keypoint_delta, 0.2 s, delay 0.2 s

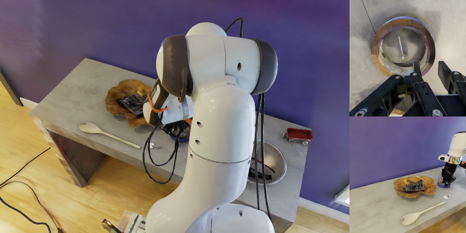R -15 941 688, -3 100 4, -65 1 -76, 32. Camera 988, 0 78 63, 100 1 0

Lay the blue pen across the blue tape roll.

R427450591488502481518496473
